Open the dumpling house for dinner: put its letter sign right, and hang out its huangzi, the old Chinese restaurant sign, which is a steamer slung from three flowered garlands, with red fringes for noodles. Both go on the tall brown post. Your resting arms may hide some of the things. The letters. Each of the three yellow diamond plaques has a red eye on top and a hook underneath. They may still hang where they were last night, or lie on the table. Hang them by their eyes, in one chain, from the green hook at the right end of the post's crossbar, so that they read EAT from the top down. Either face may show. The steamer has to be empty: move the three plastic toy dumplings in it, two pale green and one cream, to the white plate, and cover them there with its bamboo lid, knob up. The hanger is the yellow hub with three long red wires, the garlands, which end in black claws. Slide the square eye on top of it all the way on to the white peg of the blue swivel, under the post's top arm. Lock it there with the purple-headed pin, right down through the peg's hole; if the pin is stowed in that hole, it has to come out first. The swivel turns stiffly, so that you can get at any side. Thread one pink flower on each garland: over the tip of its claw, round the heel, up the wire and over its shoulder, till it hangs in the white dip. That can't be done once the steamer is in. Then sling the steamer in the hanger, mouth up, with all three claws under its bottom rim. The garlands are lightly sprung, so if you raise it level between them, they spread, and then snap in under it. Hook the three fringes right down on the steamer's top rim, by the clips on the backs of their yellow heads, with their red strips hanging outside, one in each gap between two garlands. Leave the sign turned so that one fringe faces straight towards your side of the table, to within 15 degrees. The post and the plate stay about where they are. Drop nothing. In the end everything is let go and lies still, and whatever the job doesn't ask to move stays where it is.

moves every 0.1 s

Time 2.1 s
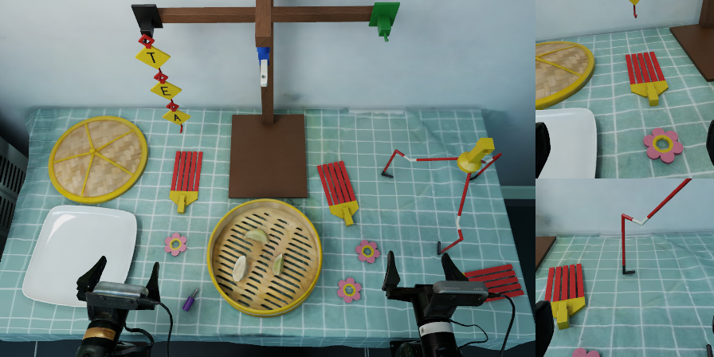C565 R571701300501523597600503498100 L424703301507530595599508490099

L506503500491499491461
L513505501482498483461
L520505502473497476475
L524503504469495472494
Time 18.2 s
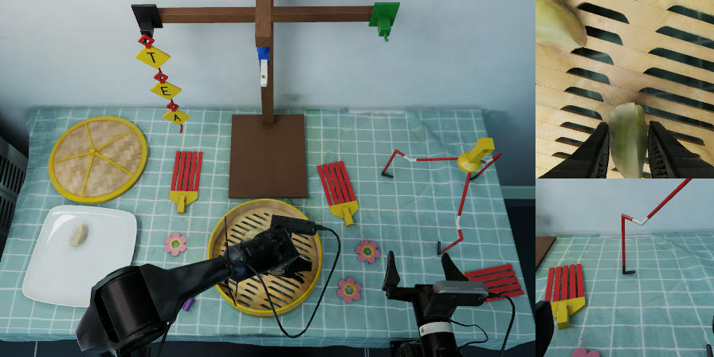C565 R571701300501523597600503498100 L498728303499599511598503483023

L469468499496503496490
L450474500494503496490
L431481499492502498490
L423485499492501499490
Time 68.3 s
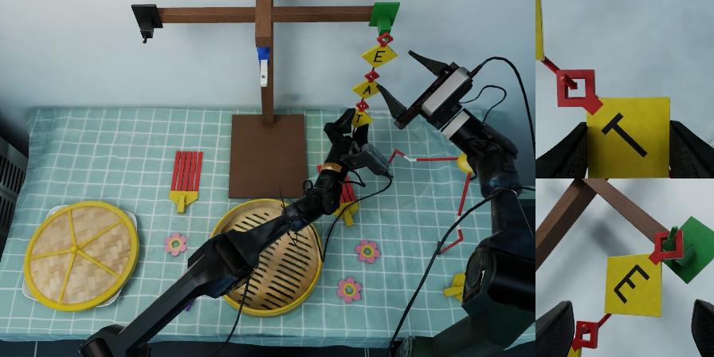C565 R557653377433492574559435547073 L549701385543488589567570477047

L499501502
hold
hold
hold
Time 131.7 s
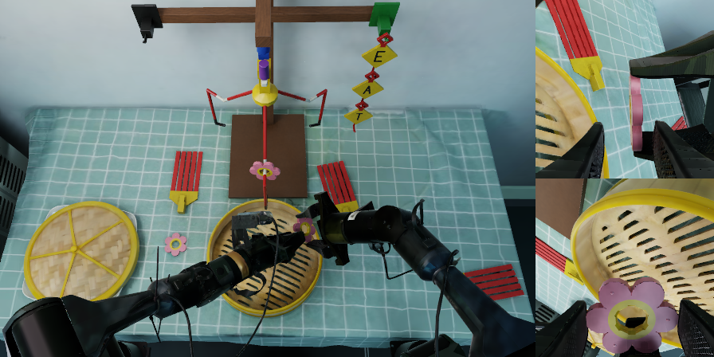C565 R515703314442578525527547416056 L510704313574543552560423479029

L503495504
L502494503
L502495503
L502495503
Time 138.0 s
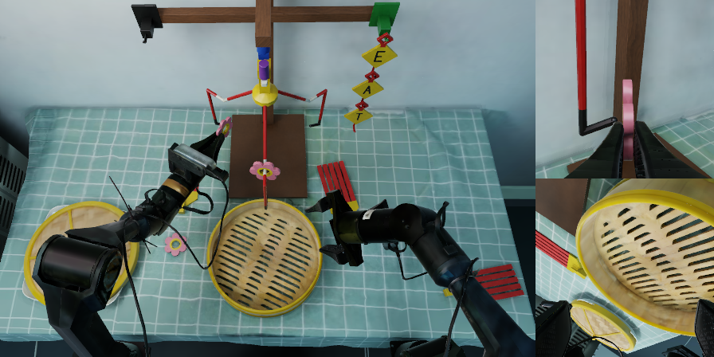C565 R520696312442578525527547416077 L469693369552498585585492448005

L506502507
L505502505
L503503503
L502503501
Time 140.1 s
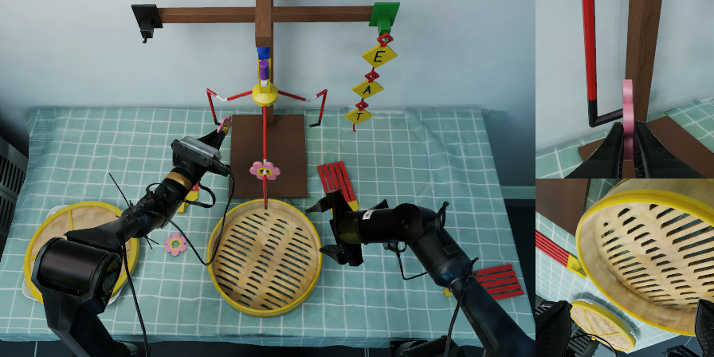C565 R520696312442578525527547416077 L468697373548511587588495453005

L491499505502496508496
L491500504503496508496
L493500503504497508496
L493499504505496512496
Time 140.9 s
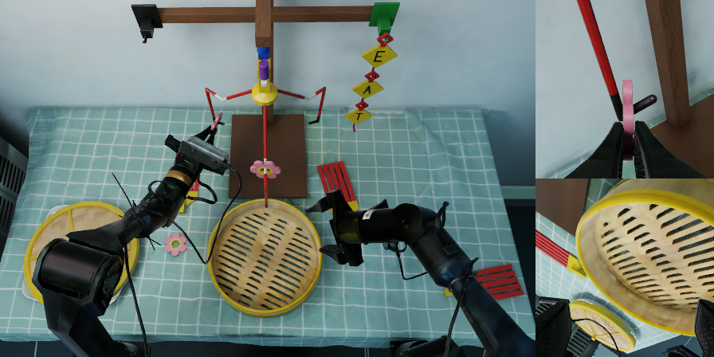C565 R520696312442578525527547416077 L464697375537513592588527461005

L494494502510497523496
L494494502510498523496
L494494502511498523496
L494493502511499523496
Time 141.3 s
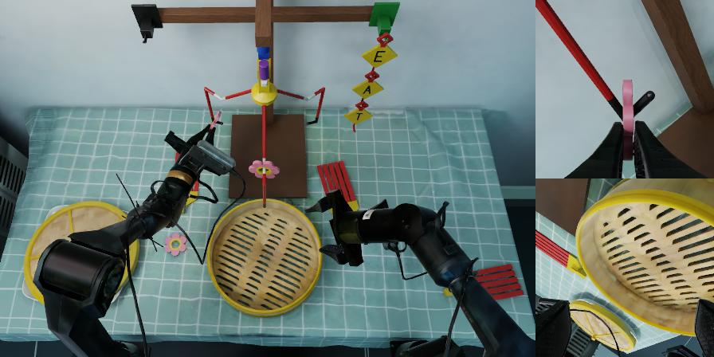C565 R520696312442578525527547416077 L463696376533512594578553466005

L494492502511499523496
L495492501512500522496
L497491501512500522496
L498490500513501521496
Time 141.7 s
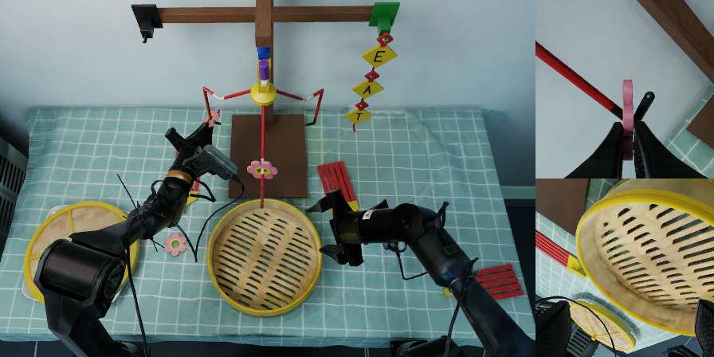C565 R520696312442578525527547416077 L462694377531509595561574473005

L499492499513501521496
L501493498514503521496
L502497497513505520496
L503500496512508520496
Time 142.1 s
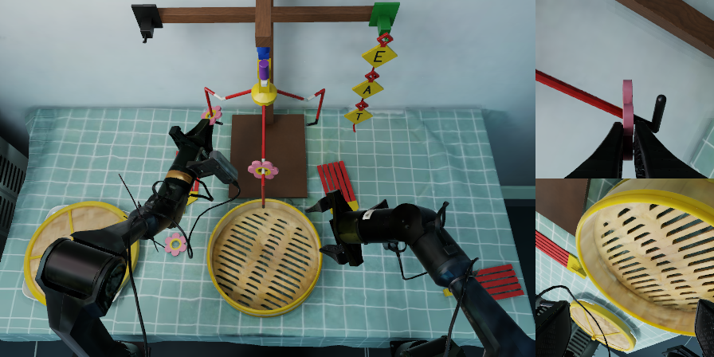C565 R520696312442578525527547416077 L463691376534501594543589483005

L505500494512510520496
L503498495512510521496
L503496495512511520496
L501493496512510520496
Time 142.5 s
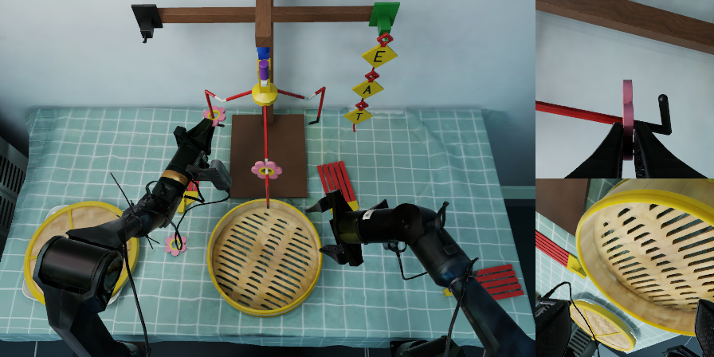C565 R520696312442578525527547416077 L465689375545498589521597492005

L500491497512510520496
L500482498512508520496
L499473498512506520496
L498464498510500519496
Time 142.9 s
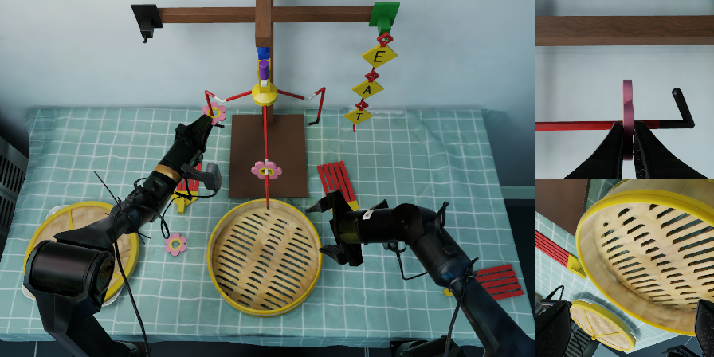C565 R520696312442578525527547416077 L465685374553498585499600503005

L497461498508495519496
L498462497506493520496
L500464497505492521496
L501470497504494521496
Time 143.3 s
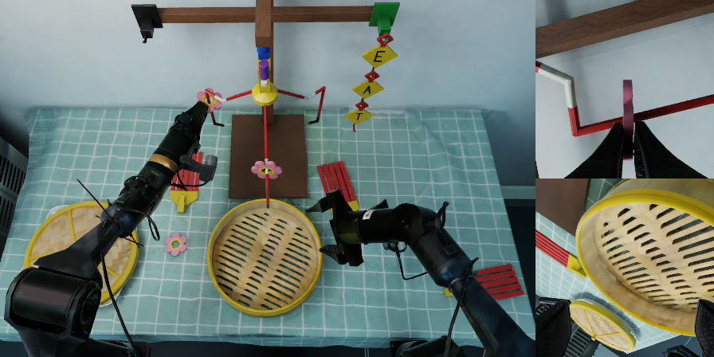C565 R520696312442578525527547416077 L465673374547503588476597510005

L501475497503496521496
L500481497503499522496
L500484497504501523496
L501488498505503524496
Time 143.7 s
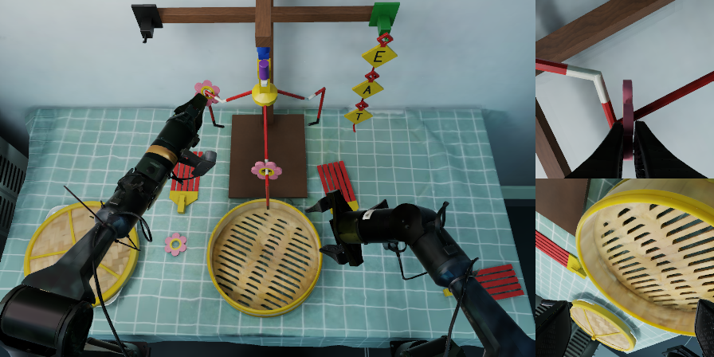C565 R520696312442578525527547416077 L465667374545511589454588513005

L501490498507504524496
L501492498508505524496
L501493497508505524496
L500493498509506524496
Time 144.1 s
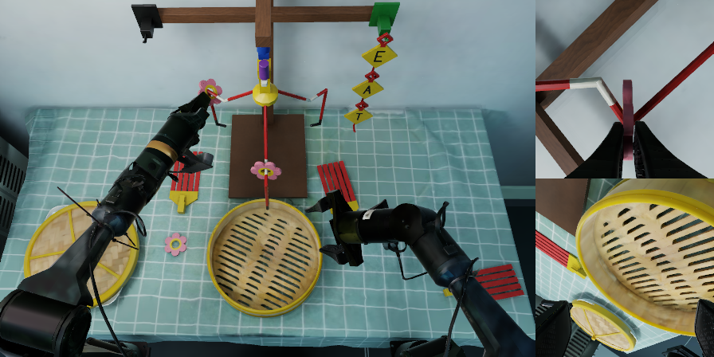C565 R520696312442578525527547416077 L467666373547516587435572523005

L499494498509505525496
L499494498509505524496
L499495498509505524496
L499495498510506524496
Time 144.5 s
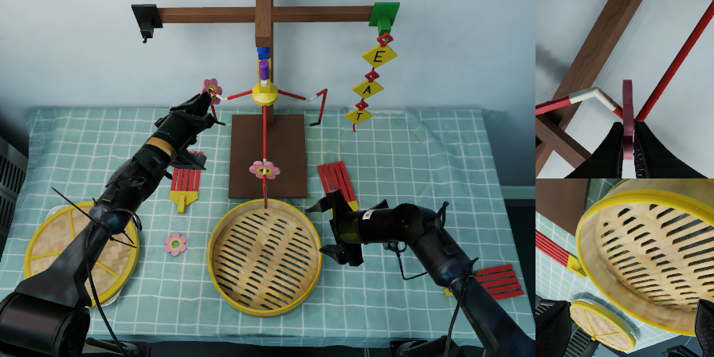C565 R520696312442578525527547416077 L468666373549520585421552533005

L499495498510507524496
L501496497510508524496
L503497496510509523496
L505499495509509518496
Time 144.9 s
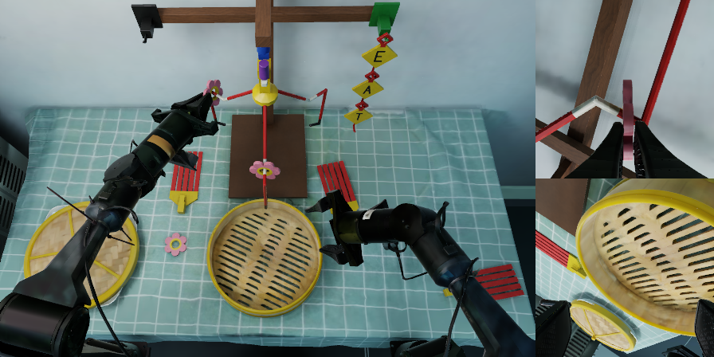C565 R520696312442578525527547416077 L469666372552524582415528545005

L508500494508510514496
L510501493504509505496
L510502493501507499496
L507503495500505497496
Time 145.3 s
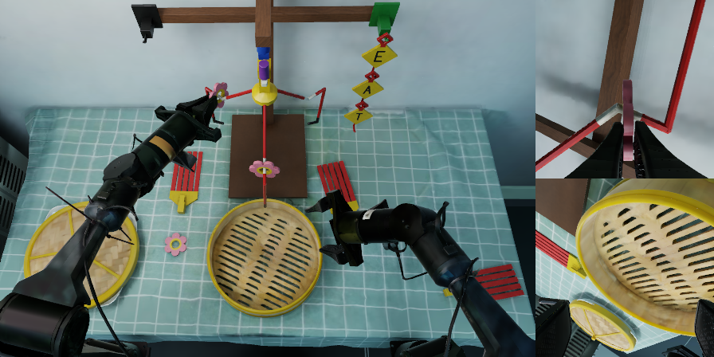C565 R520696312442578525527547416077 L472666370557523579418521554005

L507505495497503492496
L507506495494502487496
L505505496494502488496
L503507498495501492496
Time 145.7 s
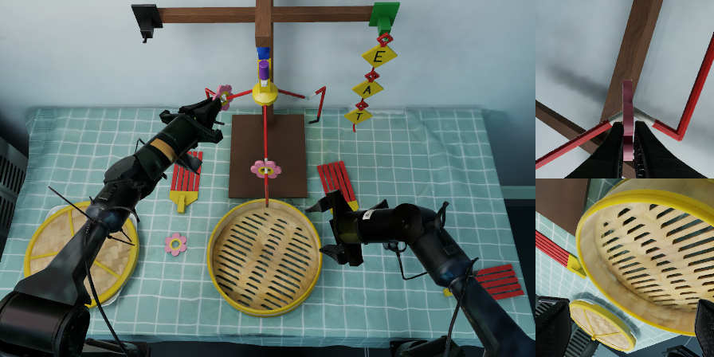C565 R520696312442578525527547416077 L474666369561520577422531554005

L501511499497501496496
L500513500497500498496
L500511499
L499508499
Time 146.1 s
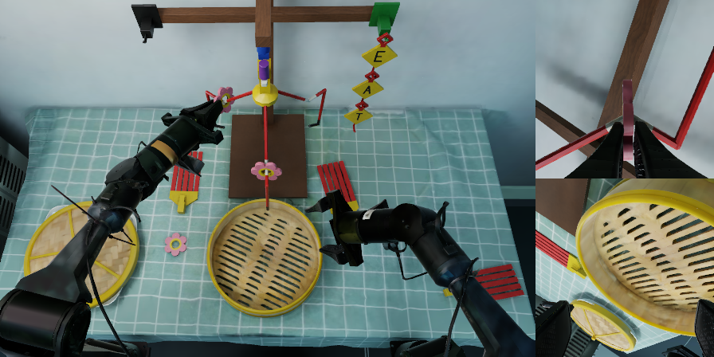C565 R520696312442578525527547416077 L474667369561520576423534553005

L499507499
L499506500
L500506499
L500505500
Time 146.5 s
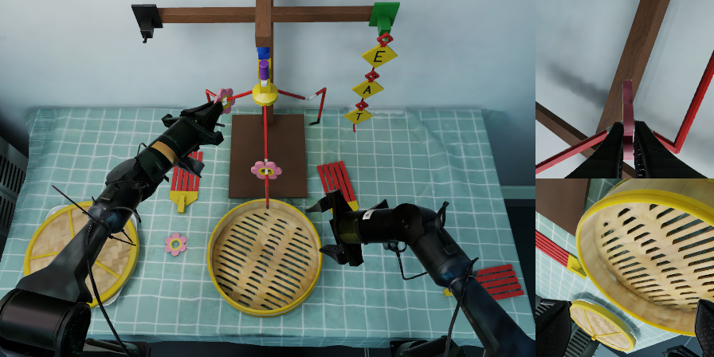C565 R520696312442578525527547416077 L474668368562520576423535553005

L500504500
hold
hold
hold
hold
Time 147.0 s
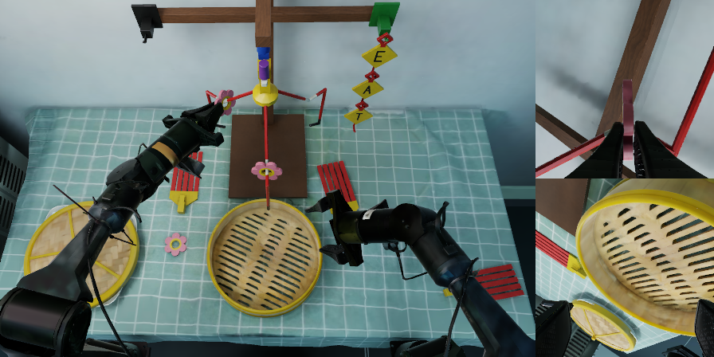C565 R520696312442578525527547416077 L474669368562521576423535553005

L499500500500500500540
L499500500500500500540
L499500500500500500540
L500500500500500501539
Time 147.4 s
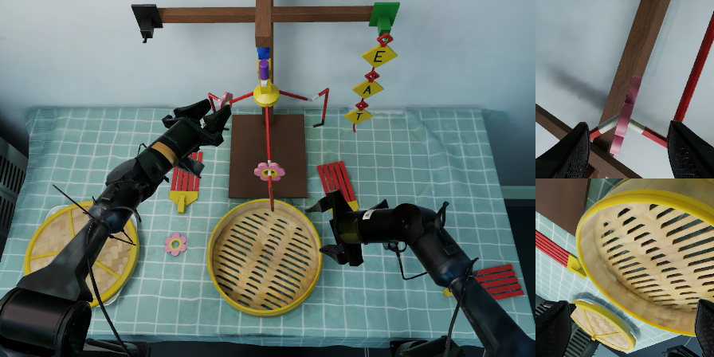C565 R520696312442578525527547416077 L474669368562520576423535553055

L500500500500500501525
L500500500500500500510
hold
hold
